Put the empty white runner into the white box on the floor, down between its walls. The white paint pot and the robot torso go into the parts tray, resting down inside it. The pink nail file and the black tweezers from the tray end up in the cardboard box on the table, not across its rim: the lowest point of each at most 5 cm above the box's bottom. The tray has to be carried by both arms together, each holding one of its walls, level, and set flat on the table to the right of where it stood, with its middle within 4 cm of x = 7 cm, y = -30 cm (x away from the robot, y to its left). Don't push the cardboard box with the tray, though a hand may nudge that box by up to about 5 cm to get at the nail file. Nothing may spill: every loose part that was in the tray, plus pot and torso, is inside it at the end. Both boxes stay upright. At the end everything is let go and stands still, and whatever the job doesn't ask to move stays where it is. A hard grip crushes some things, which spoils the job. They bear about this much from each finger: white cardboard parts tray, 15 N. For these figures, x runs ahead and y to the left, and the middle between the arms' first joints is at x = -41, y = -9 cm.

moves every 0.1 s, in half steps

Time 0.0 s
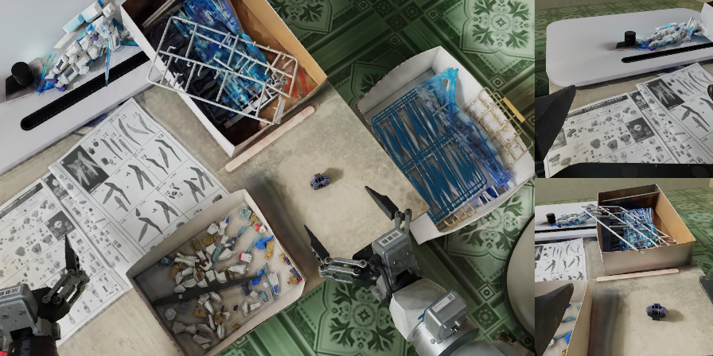C571 R522718318449528581584499554102e615693183 L418718305477526594597497525102e466712149

R505528512493500496460
R510556525487500494460
R510538521494500495466
R508540520492498494485
R509556527488498492495
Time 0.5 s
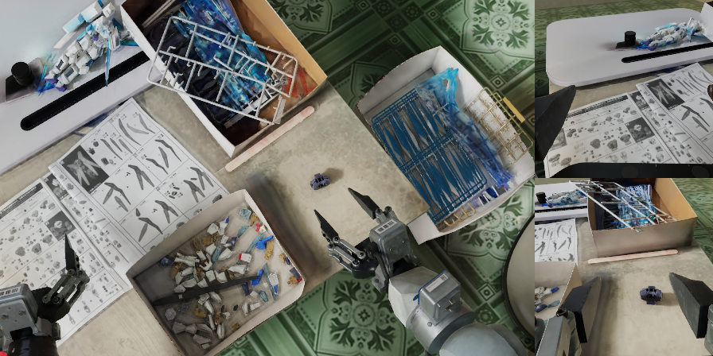C571 R523728322450537578584499554059e615696188 L418718305477526594597497525102e466712149

R514566536487500491500
R509546522489500495500
R499542529493498496500
R492546534493498496500
R492548534494500495500
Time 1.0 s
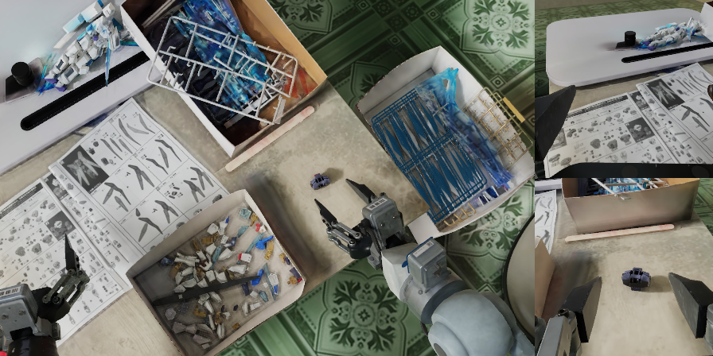C571 R524741330451546574584500555058e613701198 L418718305477526594597497525102e466712149

R491538527
R494526517e502506528
R493520514e503504526
R490516515
R490514515
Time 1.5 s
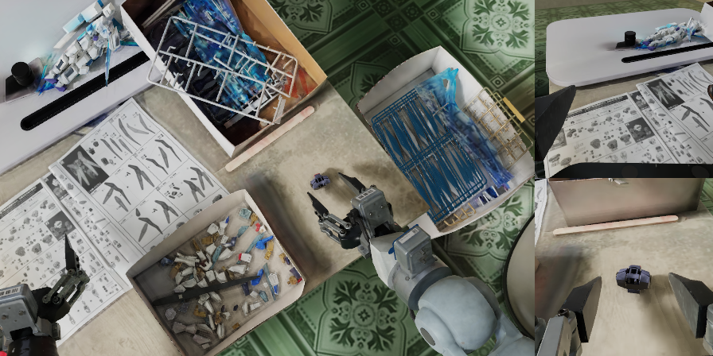C571 R522747334452547574584500555058e611703204 L418718305477526594597497525102e466712149

R494512513
R493510510
R493510510
R493510510
R494510508
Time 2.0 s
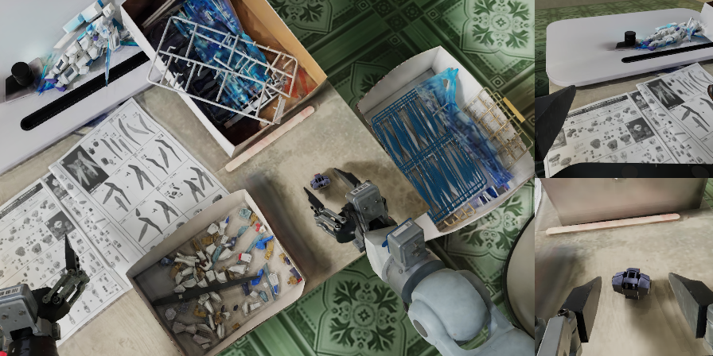C571 R520749337452547574584499555058e610704206 L418718305477526594597497525102e466712149

R494504504
R496502500e505498509
Re505498507
hold
hold
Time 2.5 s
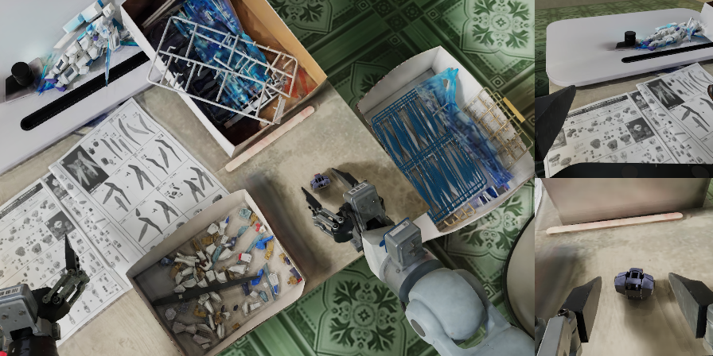C571 R520750337452547574584500555058e610704207 L418718305477526594597497525102e466712149

hold
R501500503498500499460
R500500500498500499460
R500498500500500500460
R500498500500500500470
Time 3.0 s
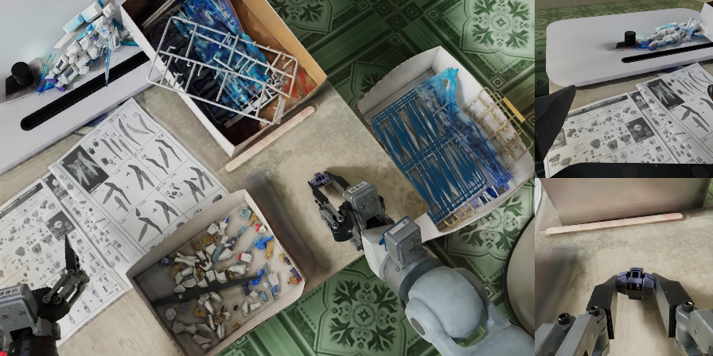C571 R520750337452548574584500555031e610704208 L418718305477526594597497525102e466712149

R500500500500500500470
R500500500500500500470
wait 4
R500472496
R497444492
R485410486
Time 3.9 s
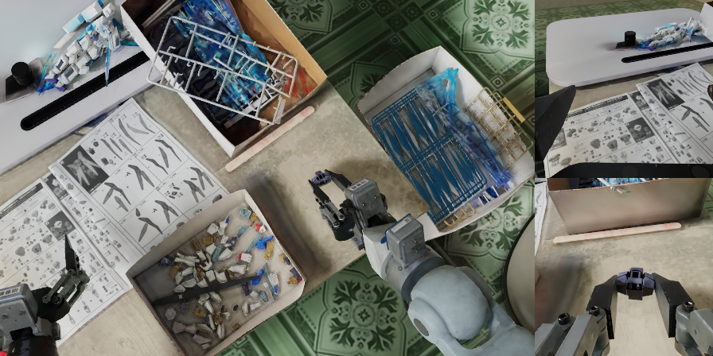C571 R519743336452549573584500555031e611704208 L418718305477526594597497525102e466712149

R474396476
R454418466503484504490e531484524
R442448460503468504490e555470547
R469480478501478498490
R464490478502482501490
